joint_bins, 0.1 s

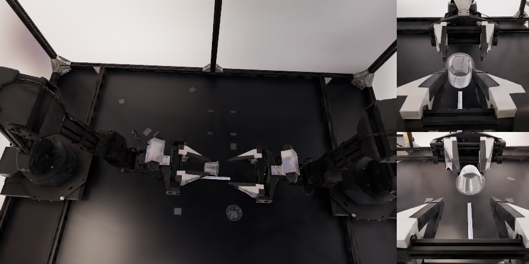R joints 1 24 65 2 -85 -1, -2 -68 104, 0 100 -5, 100 0 0, 60. L joints -1 19 53 -1 -65 0, 2 7 119, 1 -99 -12, -100 -1 0, 31. Camera -202 17 782, 42 2 -91, 6 -100 0

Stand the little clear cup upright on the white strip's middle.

128 129 126 128 128 128 255 128 131 128 128 122 128 87
